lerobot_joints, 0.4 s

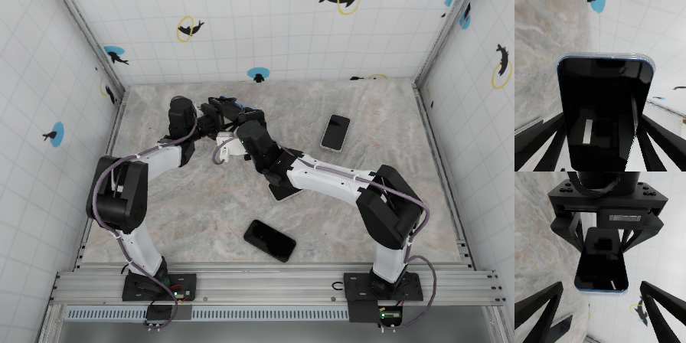R joints 52 105 75 3 31 -71, 400 52 216, 89 27 -37, 37 6 93, 93. L joints -14 105 60 28 34 -98, 474 97 188, 64 -73 -25, 40 4 92, 75. Camera -163 -14 951, 49 5 -87, 1 -100 -5
{"right_j1.pos": 52.2, "right_j2.pos": 105.1, "right_j3.pos": 75.3, "right_j4.pos": 3.0, "right_j5.pos": 30.7, "right_j6.pos": -71.4, "right_grip.pos": 100, "left_j1.pos": -14.2, "left_j2.pos": 104.6, "left_j3.pos": 59.9, "left_j4.pos": 27.5, "left_j5.pos": 34.3, "left_j6.pos": -98.5, "left_grip.pos": 80}

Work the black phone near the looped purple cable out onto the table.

{"right_j1.pos": 52.2, "right_j2.pos": 105.1, "right_j3.pos": 74.8, "right_j4.pos": 4.3, "right_j5.pos": 30.8, "right_j6.pos": -71.2, "right_grip.pos": 100, "left_j1.pos": -13.5, "left_j2.pos": 105.8, "left_j3.pos": 59.8, "left_j4.pos": 29.9, "left_j5.pos": 33.9, "left_j6.pos": -98.5, "left_grip.pos": 37}
